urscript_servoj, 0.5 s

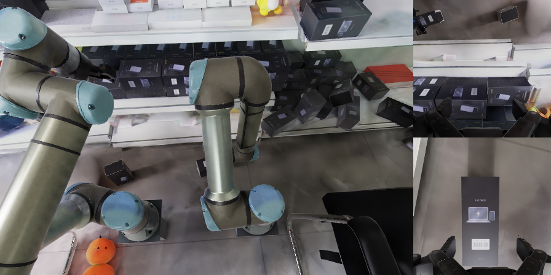R joints 94 -46 144 -189 -90 -100, 332 -71 159, 1 0 -100, -97 -26 -1, 88. L joints 73 -127 113 -103 -83 -15, 370 290 749, 46 0 -89, 0 100 0, 88. Camera -156 -36 1267, 49 -2 -87, -5 -100 -1
servoj([1.6483, -0.7949, 2.5081, -3.3028, -1.5696, -1.7443]) # right
rq_move(0) # right
servoj([1.2694, -2.2110, 1.9728, -1.8054, -1.4418, -0.2560]) # left
rq_move(0) # left

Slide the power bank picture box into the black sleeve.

servoj([1.2650, -1.9885, 2.1442, -1.9632, -1.4353, -0.0766]) # left
